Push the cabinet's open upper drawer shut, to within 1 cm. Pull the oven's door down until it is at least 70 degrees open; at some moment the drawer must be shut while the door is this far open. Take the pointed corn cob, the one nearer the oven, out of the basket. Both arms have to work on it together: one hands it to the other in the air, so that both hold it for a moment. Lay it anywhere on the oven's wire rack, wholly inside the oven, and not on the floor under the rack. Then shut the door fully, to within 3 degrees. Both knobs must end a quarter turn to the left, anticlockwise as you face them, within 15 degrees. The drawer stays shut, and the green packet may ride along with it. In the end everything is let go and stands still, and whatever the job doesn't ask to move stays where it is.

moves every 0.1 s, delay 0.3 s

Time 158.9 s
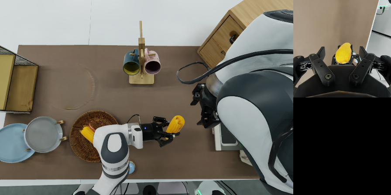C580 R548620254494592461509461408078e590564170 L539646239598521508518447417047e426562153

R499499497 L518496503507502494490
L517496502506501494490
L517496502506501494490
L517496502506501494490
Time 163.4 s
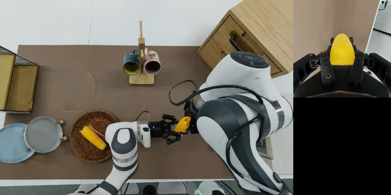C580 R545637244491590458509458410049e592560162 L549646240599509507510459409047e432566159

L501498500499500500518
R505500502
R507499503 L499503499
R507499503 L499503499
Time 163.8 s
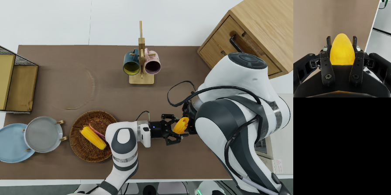C580 R543637243491590457511458410049e592560162 L549645240599508506509457410068e432566159

R507499503 L499504499
R505499502 L499504499
R504499501 L499504499
R502499501 L499504499
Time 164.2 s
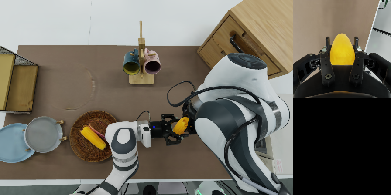C580 R543637243490590457510458410049e592560162 L550644240599508506509457410070e432566159

L499503499
L484502499501500501517
L469500499501500501517
L468498499501500500517
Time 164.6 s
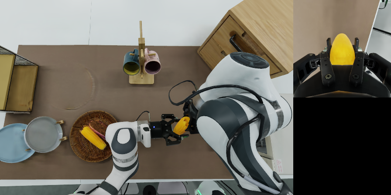C580 R544637243490590457510458410049e592560162 L550644240599508506509457410070e432566159

L459493497502500500505
L455490493
L451489491502502498500
R507501499501499494490 L447487490501502498500
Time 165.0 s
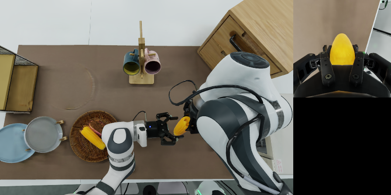C580 R544637244491590458510458410049e592560162 L544646241599510508511457411087e430565158

R514502499502499488490 L446487490501502498500
R518503499502498485490 L447486489501502498500
R519502498502498483490 L448482489500502500500
R519502498503498483490 L449479489500502503500
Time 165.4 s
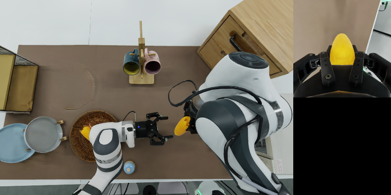C580 R546637244494591458509459409049e592560162 L531645241599510508512457410087e424562154

R519503499503499483490 L451476489499502504500
R519503499503499483490 L453471490498502505500
R520504499503498483490 L453470490498502507500
R520505499502498484490 L454470491498501508500
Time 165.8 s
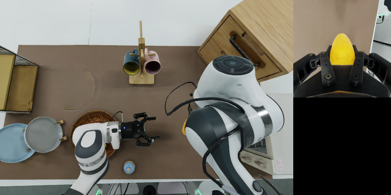C580 R552637244512592462504461408049e590560162 L517642240599513508513459410087e417559148

R519507498502498484490 L454471493498501509500
R519509498502498483490 L454472494498500509500
R519510497502498483490 L454473494498500509500
R518511496502498483490 L454474495498499510500
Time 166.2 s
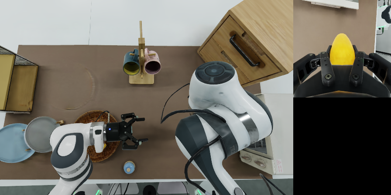C580 R559637244529590466499465406049e589560161 L504635239598519507514460410087e410557139

R518511496502498483490 L455474495498499510500
R518511496502497483490 L455474495498499510500
R518512495502497483490 L455474495497500510500
R518513495502497483490 L455474495497500510500
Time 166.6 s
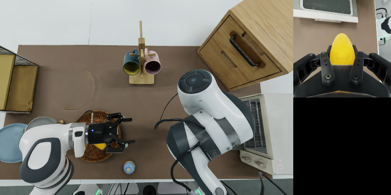C580 R565638244545584470495469405049e587560161 L491627239596528506518461410087e404556129

R518513494502497483490 L457472495497501509500
R520515494502497480490 L470479496497501506500
R523517493503497477490 L483486496497501503500
R524520493503496475490 L493494496497502501500
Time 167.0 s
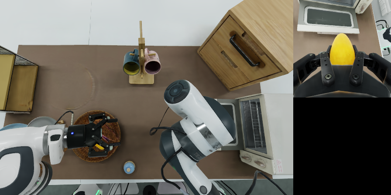C580 R571640244560575474492474404049e585561161 L478620238592539508523463410087e401557121

R525522493503496474490 L497498496497503501500
R525523492503496474490 L497499497497503501500
R525523492503496474490 L497499497497502501500
R525522492503496474490 L497498499
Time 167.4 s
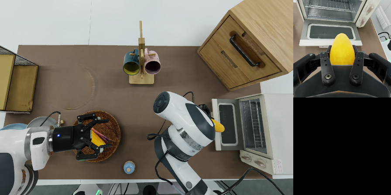C580 R579643243577560479488481403049e582562162 L472616238591541509525464410087e399558117

R525522492503496474490 L498498501
R523521492502496476490 L499499502
R521519493502496479490
R518516494501497482490
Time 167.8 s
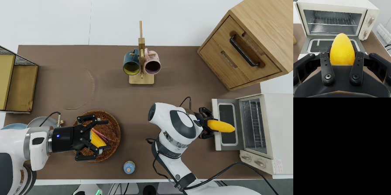C580 R586648242591537484487490401049e578565166 L472616237590542507524462411087e399557117

R513511495500498488490
R511509496499498490490
R510508496499499492490
R510508495499499492490
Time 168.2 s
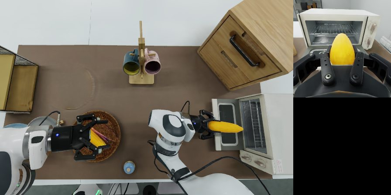C580 R592653241598517489489497401049e574569170 L472616237590542506524462411087e400557118

R510509495499499492490
R510510495499498491490
R510510495499498491490
R508509495498499493490
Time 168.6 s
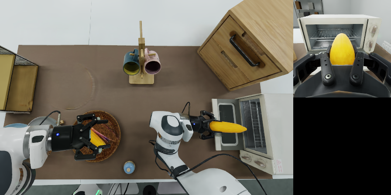C580 R595654241599509490490500401049e572571171 L472616237590542506524461411087e400557118

R505508496498499496490
R504506497497500498490
R503504497
R503503497
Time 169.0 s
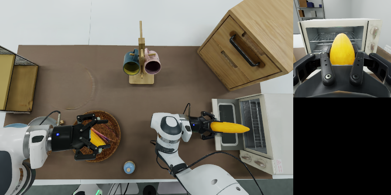C580 R597655240600501491491502400049e570573173 L472616237590542506524461411087e400557118

R502504497
R502504497
R502503498
R501503499
hold
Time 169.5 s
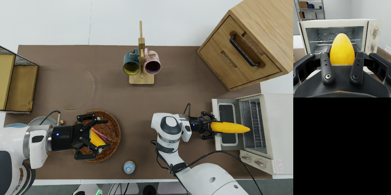C580 R597656240600500491491502400049e569574174 L472616237590542506524461411087e400557118

hold
hold
hold
R514500500501504501490
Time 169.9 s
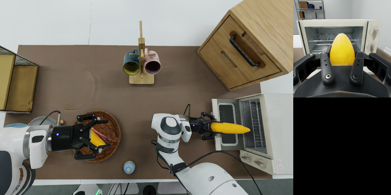C580 R598656239600499491491500400049e569574174 L472616237590542506524461411087e400557118

R529501500501508501490
R542501500501511501490
R549504499500514501490
R549506498500514502490
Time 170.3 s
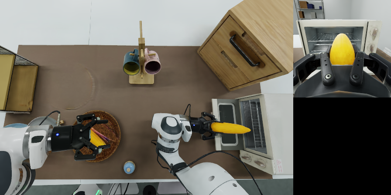C580 R599656239599499490490500401049e570574174 L472615237590542506524462411087e400557118

R546508498500514503490
R542508498501514503490
R540508498501514503490
R539509498501515504490
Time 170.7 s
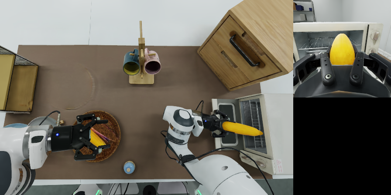C580 R611655240598497479479500402049e573574177 L472615237590542506524462411087e400557118

R538509499502515504490
R538510500502516504490
R538510501502516503490e509512518
R539510502502515503490e509514519
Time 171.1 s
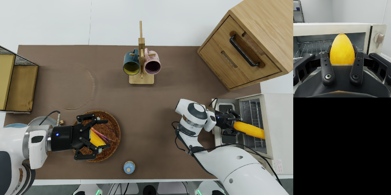C580 R627654239594496465465500406049e578575181 L472615237590542506524462411087e400557118

R538510502502515503490
R538510502502515503490
R538510502502515503490
R535510503502513503490
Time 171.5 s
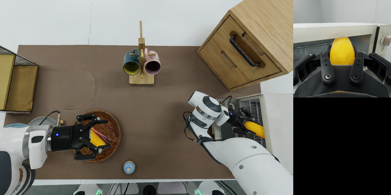C580 R640654238588497452452500412049e581577185 L472615237590542506524462411087e400557118

R532511504502510503490
R526511504502506503490
R522511504502504502490
R516512504502502502490
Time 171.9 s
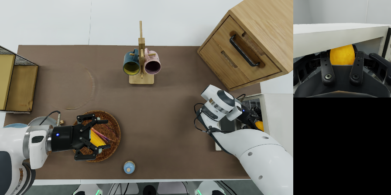C580 R653654237581497441441500419049e585580189 L472616237590542506524462411087e400557118

R512514504502501502490
R508512505
R505510505
R503508505502500502522
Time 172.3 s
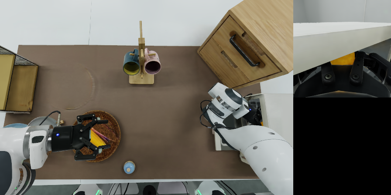C580 R659655237578497438438500422049e587582192 L472616237590542506524462411087e400557118

R503507505502500502522
R503506504502501502522
R502506503502501501516
R501505502
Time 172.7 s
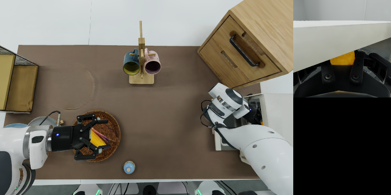C580 R660657237578498438438499422051e588582192 L472616237590542506524462411087e400557118

R500505501
R498504500
R497503499
R497502498
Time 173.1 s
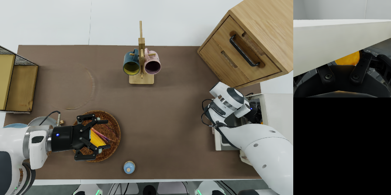C580 R661657239578499438438500422071e588583193 L472616237590542506524462411087e400557118

R498501498
hold
hold
R493497505
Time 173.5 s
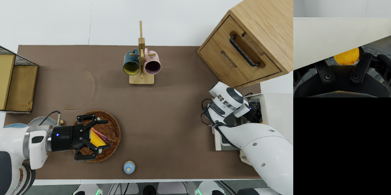C580 R661658239578500438438500422071e588583193 L472616237590542506524462411087e400557118

R485495511
R474494519
R465494525
R470494521
R465495514497497499500
R460496507497494499500
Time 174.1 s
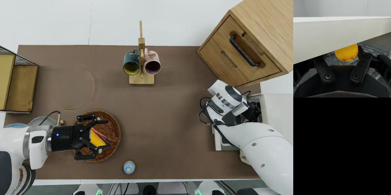C580 R657658242578502438438501422071e588584194 L472616237590542506524462411087e400557118

R463495503497494499500
R459493494498491500500
R459492485499488500500
R457491477500486501500
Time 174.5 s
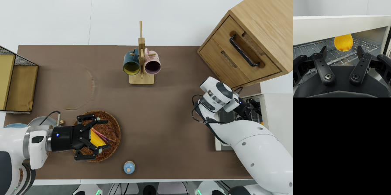C580 R647659247581503441441500419071e584586194 L472616237590542506524462411087e400557118

R468489477501488501500
R470490476502487502460
R471493475503486503460
R468496474503484504460
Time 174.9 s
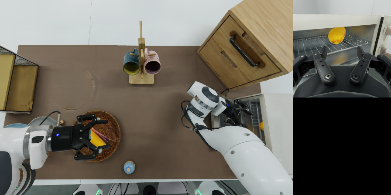C580 R634660246586503449450499414071e579584190 L472616237590542506524462411087e400557118

R476496479502487504460
R475499477503488506462
R474503476503489509470
R470507472503490511481
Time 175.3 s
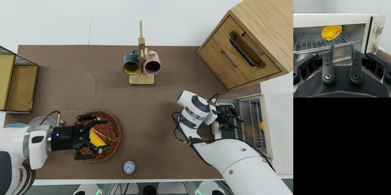C580 R623659241591507459459499409035e577577183 L472616237590542506524462411087e400557118

R478504476503492509500
R476505475503492510500
R474507473503492511500
R469509470503491513500
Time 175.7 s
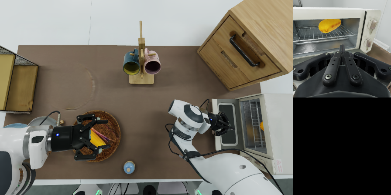C580 R613661237594514469469498405000e577572176 L472616237590542506524462411087e400557118

R477506475503493509500
R476507474503492510500
R475510474503492511500
R472513472503491513500
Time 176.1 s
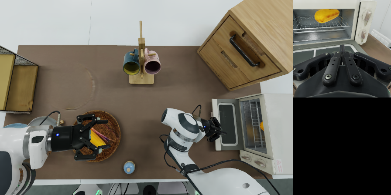C580 R603664231594525475475497403000e578567169 L472616237590542506524462411087e400557118

R475520472504490514500
R480525474504489514500
R488525476504490513500
R497524480503492511500
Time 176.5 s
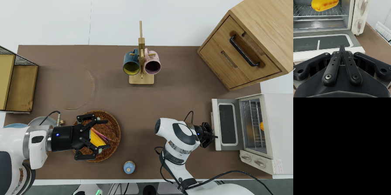C580 R594668226592536483483496402000e579564163 L472616237590542506524462411087e400557118

R502521483502494509500
R505518486502495508500
R505515488501496507500
R506512490501496505500
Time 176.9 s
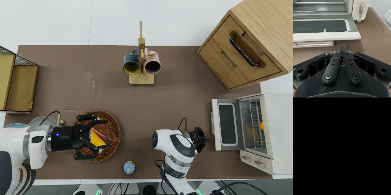C580 R588676221588548493493498400000e581561158 L472616237590542506524462411087e400557118

R506510491501496504500
R506509492502496504500
R507508493502496504500
R507507494502496504500
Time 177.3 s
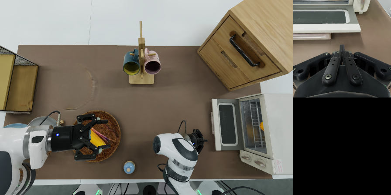C580 R587681220585553496496498400000e582560156 L472616237590542506524462411087e400557118

R508504495502497502500
R508501496501497501500
R509499497
R508498498
